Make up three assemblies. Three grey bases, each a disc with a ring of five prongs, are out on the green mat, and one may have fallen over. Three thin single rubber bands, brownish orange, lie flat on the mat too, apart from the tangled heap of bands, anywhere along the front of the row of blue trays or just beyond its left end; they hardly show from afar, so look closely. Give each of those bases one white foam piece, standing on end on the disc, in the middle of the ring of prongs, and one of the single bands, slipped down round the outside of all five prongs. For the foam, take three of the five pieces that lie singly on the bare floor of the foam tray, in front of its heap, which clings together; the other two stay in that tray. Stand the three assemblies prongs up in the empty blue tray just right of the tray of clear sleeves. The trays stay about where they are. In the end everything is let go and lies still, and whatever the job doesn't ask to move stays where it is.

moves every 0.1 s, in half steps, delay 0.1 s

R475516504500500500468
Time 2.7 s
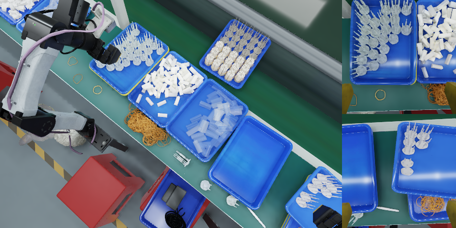C575 R624664218530587539581499441094 L448663352530588537579499439094

R449532509500502500468
R430542510500502500482
R429536509503506498500
R438532507505512496500
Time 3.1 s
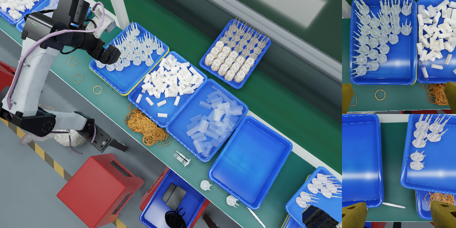C575 R615670220526588539583500444063 L448663352530588537579499439094

R442536509505514496500
R442538509505514496500
R442540509504516495500
R443538508504518495500
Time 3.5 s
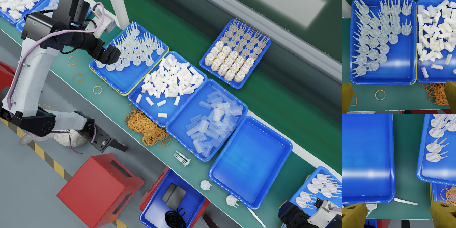C575 R602677222526588539584500445063 L448663352530588537579499439094

R446538508505518496500
R448538507505520496500
R449536506505520496500
R446536508506520495500
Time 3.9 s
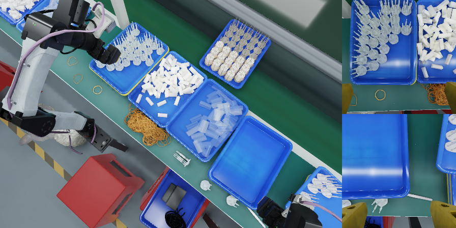C575 R590685224526589538584499445063 L448663352530588537579499439094

R449538509506522495500
R449540509506522495500
R450540510506522495500
R448542511504520495500
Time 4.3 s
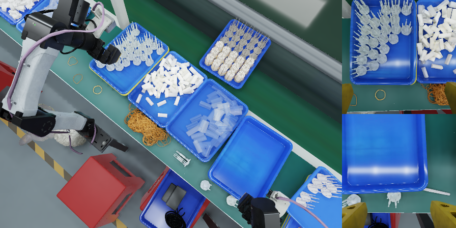C575 R578692225527588538583499444063 L448663352530588537579499439094

R448542511505520494500
R448542511506520495500
R447542513506518495500
R450540513506518495500
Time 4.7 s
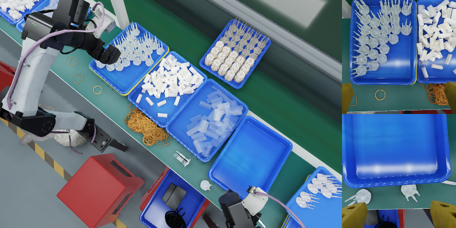C575 R566700227528589537582499442063 L448663352530588537579499439094

R448542514506516495500
R447544513505516494500
R451540512505514494500
R469526509505512494500
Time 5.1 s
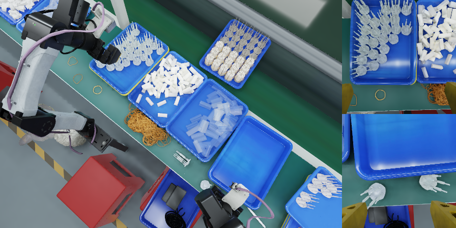C575 R554707229529589536580499440063 L448663352530588537579499439094

R477518510508512494500
R482512509508510494500
R480512510507506492500
R483510508505506494500
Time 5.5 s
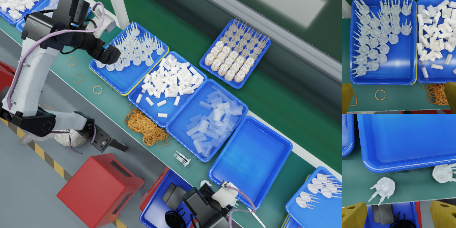C575 R548712230530589536578499437063 L448663352530588537579499439094

R487504510505506494500
R490500510505504494500
R493498510507504492500
R493496508507504492500
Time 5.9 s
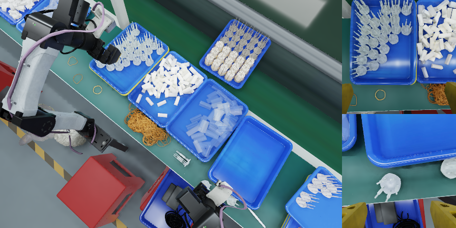C575 R545715231530589535577500436063 L448663352530588537579499439094

R493496508504504492500
R494496509504502492500
R500494507504502492500
R506492505504502492500
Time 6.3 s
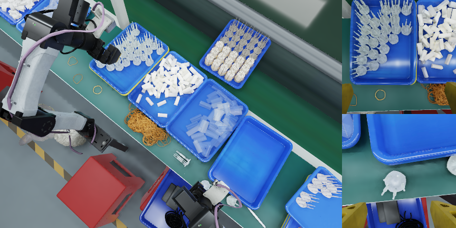C575 R542717231530588536576500436063 L448663352530588537579499439094

R508490504504502492500
R508490504503502490500
R510490503503500490500
R510490503503500490500
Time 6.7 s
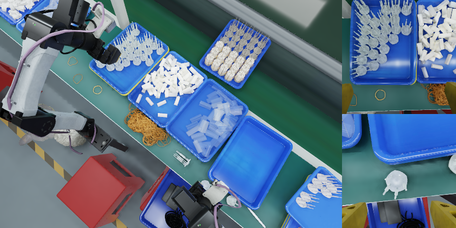C575 R542717231530588536576501435063 L448663352530588537579499439094

R511492502501500492500
R510494500500500493500
R508498497
R506500495
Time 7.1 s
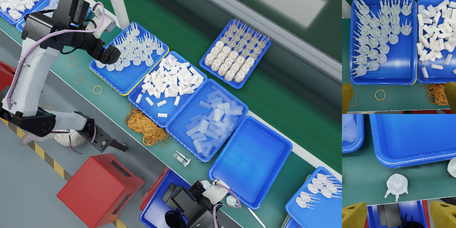C575 R542715232532587538576500435063 L448663352530588537579499439094

R503500498
hold
hold
hold
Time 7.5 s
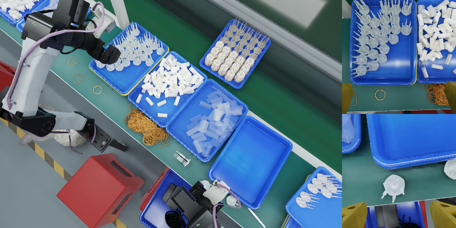C575 R543715232533587537576498435063 L448663352530588537579499439094

hold
R502524509
R504542515500496500500
R504556519
R506546515
R503540518
R502534516502494503500
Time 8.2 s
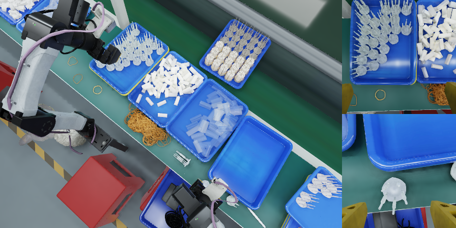C575 R544721234534587537577497436063 L448663352530588537579499439094

R504536512502494503500
R506534511
R503530510
R501528512
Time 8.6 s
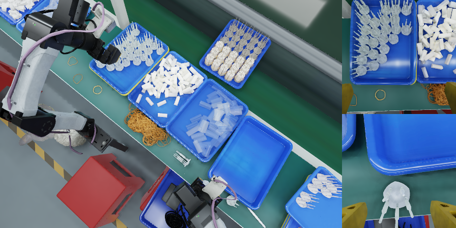C575 R544725235533586538578498437063 L448663352530588537579499439094

R503530508
R505530506
R505526504
R504518502
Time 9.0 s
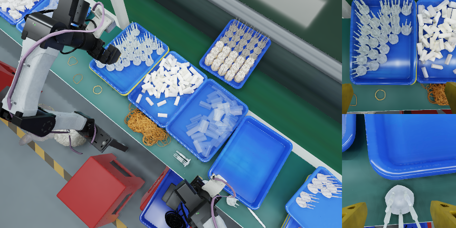C575 R544728237532586539578499438063 L448663352530588537579499439094

R503514500
R504512499
R506512498
R506512498
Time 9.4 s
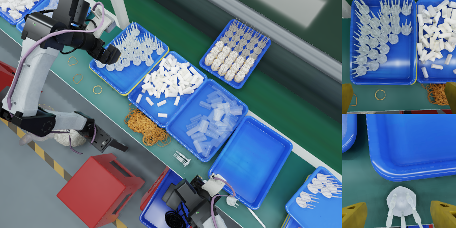C575 R544728237532586539578499438063 L448663352530588537579499439094

R505510496
R499506498
R499504498
hold
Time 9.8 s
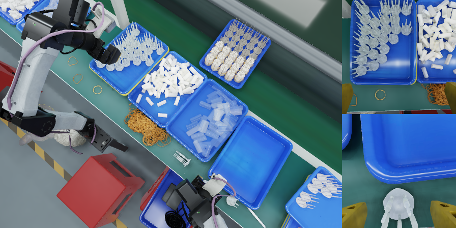C575 R545730237532586539579499438063 L448663352530588537579499439094

hold
hold
hold
R499500498498498501460
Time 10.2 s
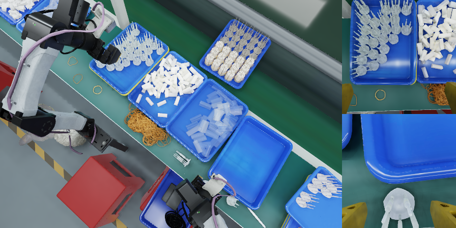C575 R545730237532586539579499438063 L448663352530588537579499439094

R499500498500498500460
R500500500500498500478
R500498500500500500493
R500498500500500500493
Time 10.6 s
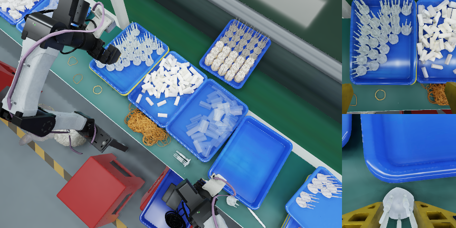C575 R545730237531587539579499439029 L448663352530588537579499439094

R500498500500500500493
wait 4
R492456493
R488414487
R498378497
R510360507
R541372521
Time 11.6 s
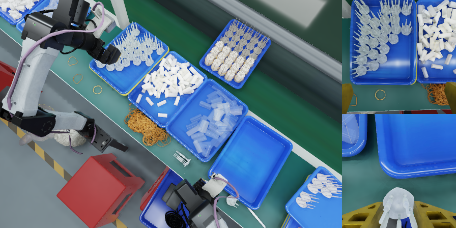C575 R543719238530587540579501439029 L448663352530588537579499439094

R565388529495500494490
R575418536492498493490
R569436538494492495504
R557450539495490496500
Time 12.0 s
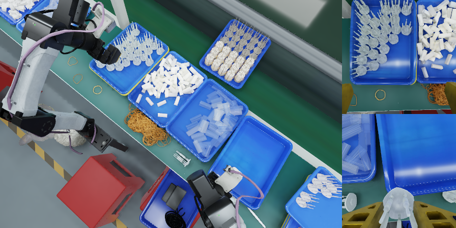C575 R552703244532586539577501436029 L448663352530588537579499439094

R552460546498490497490
R552468556500490500490
R552478559500490500490
R552498566500490500504
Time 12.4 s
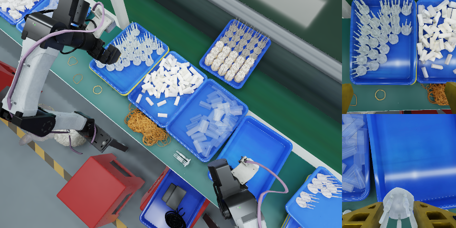C575 R564697250533587537577498436029 L448663352530588537579499439094

R549508571503488500500
R543512573504488502490
R538526569507490502490
R532538569510490503504
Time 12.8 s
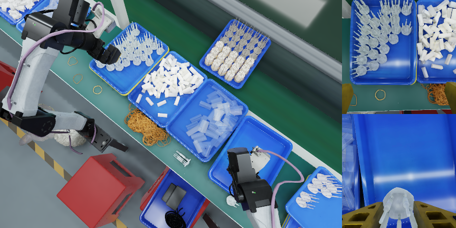C575 R574701257533588534578495437029 L448663352530588537579499439094

R528546567510492503500
R520566553510492503490
R513574543507494502490
R504570535510494503490
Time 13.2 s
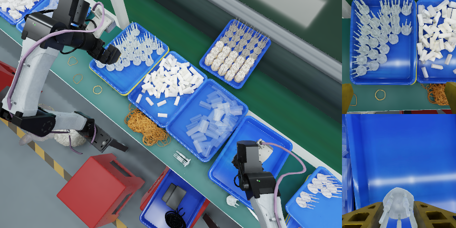C575 R580709263532588535579495439029 L448663352530588537579499439094

R502548536511496502504
R500536533512498503500
R497528530511498502490
R495530524510498503490
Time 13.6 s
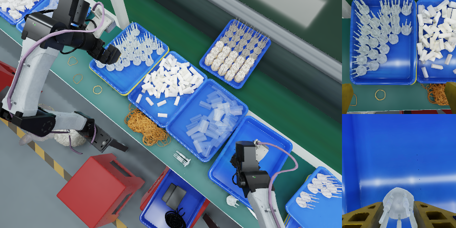C575 R581718265531588536580496440029 L448663352530588537579499439094

R496530518507498502504
R496526518507500502500
R496520518507500502490
R498520517506500501490
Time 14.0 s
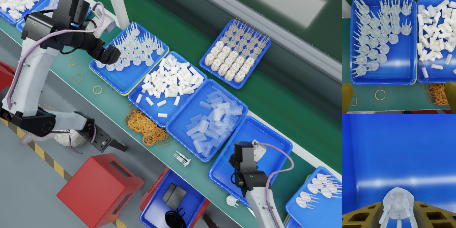C575 R580722265531588537580497440029 L448663352530588537579499439094

R496522515506500501504
R498520514
R498514514506500501490
R498512514
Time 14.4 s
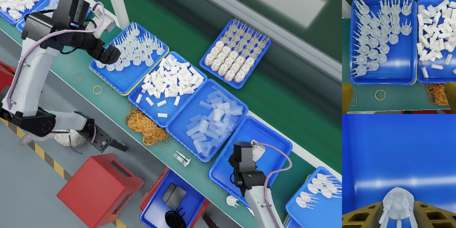C575 R580724266531588537580497440029 L448663352530588537579499439094

R498512514
R498512514506500501504
R498512514
R498512514506500501490
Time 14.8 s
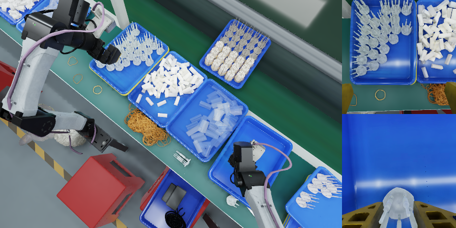C575 R580724266531588537580497441029 L448663352530588537579499439094

R498512514
R498512514
R498512514506500501504
R498512514
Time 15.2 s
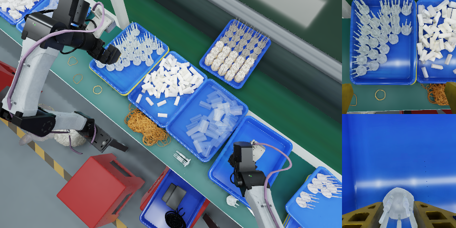C575 R580724266531588537580497441029 L448663352530588537579499439094

R498510514506500501490
R498512514
R498512514506500501504
R498508514506500501534 L480522500503498498467
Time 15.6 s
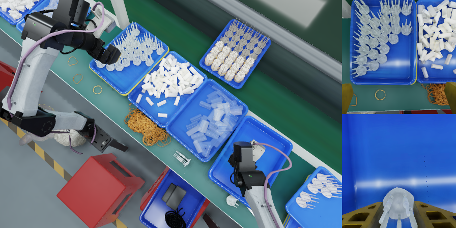C575 R580724266531588537580497441029 L448663352530588537579499439094

R498504514506500501533 L458542501506498495467
R498498511504500502520 L444556499510498493482
R492466503 L445546504519500488500
R488438497 L452540509523506487500
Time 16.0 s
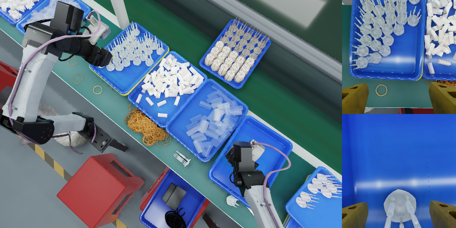C575 R580725266531587538580497441061 L440672351528589537582498443062

R484412492 L457540513523508487500
R482400479508500501500 L456542515523508487500
R478406461508498501500 L458544514524510489500
R479424443 L458542514524510489500
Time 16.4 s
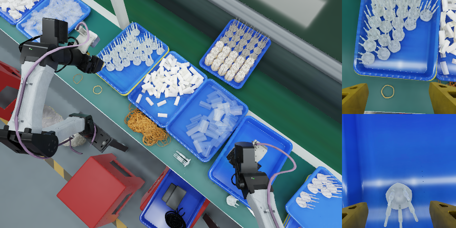C575 R579717264530587538581498441061 L429682351530585543584497446062

R482450426500498500500 L460540513526512488500
R484470412 L458540514526512488500
R485484404497498500500 L460542513526512491500
R487486407 L460542513526512491500
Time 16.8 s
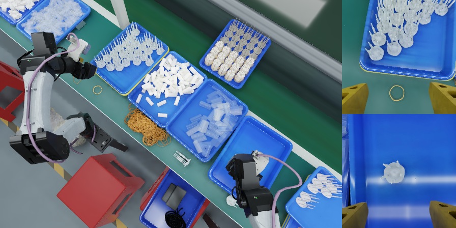C575 R576710254528587540583499444061 L419692351533581549586496448062

R488486408502498499500 L460542513528512491500
R488488411 L457540513528512491500
R488492411502498496500 L455542514526512491500
R489496413 L455544514526512491500
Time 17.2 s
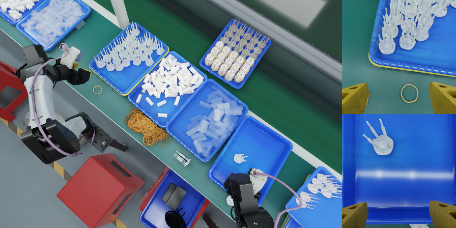C575 R572709240526588541585500447061 L410702351535576555586496450062

R492500413502500496500 L455546514526512491500
R494506412500502497500 L456546511527512492500
R496512412500502497500 L454544512527512492500
R497514417 L457540513526510495500
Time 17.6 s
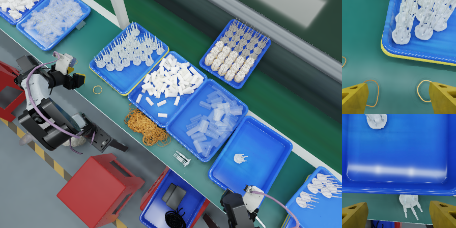C575 R569710226524587542587500451061 L400712351538571559587495450062

R504510439502506496500 L474524512525510496500
R509502466502508496500 L480518510523510497500
R515496486502508496500 L482514509521508494500
R512494496502508496500 L482518506517506492500
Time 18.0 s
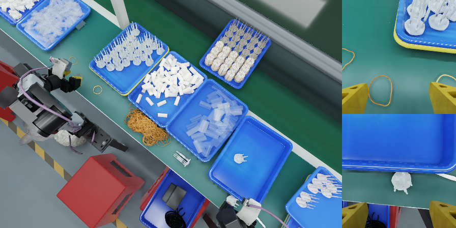C575 R567713217523588542588500452061 L394719352539567563586498449062

R510492497502506496500 L488514504514504492500
R508492497502504496500 L494508505515504494500
R509492498504504495500 L495504504514504495500
R507492500 L497506502511504492500
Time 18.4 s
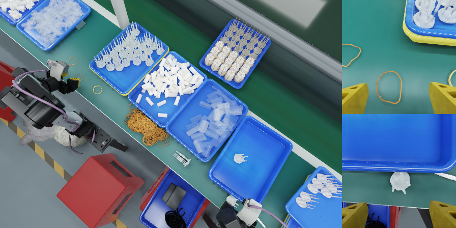C575 R568713217524588542587499450061 L390723353540564566586499449062

R506494501 L498506501510504490500
R501494502 L498504501510502490500
R498494501 L498500504510502493500
R498496501 L501494504510502493500
